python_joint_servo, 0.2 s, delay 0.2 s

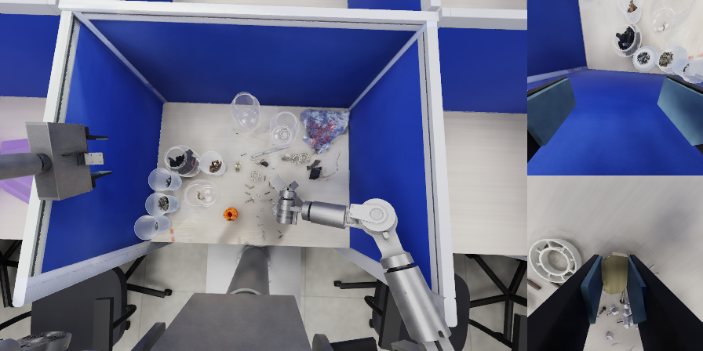R joints -20 103 -28 -62 -103 -65 -48, 387 -145 32, 7 -8 -99, -74 -68 0, 21. L joints -74 99 119 -108 -32 -50 -47, 452 372 420, 29 -3 -96, -96 -1 -29, 82. Camera 343 -50 982, 12 0 -99, 2 -100 0
right.servo_j([-0.353, 1.805, -0.484, -1.075, -1.798, -1.137, -0.846])
right.gripper.move(0.021)
left.servo_j([-1.287, 1.723, 2.085, -1.892, -0.550, -0.876, -0.826])
left.gripper.move(0.082)

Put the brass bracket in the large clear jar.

right.servo_j([-0.230, 1.769, -0.280, -1.177, -1.686, -1.171, -0.755])
right.gripper.move(0.008)
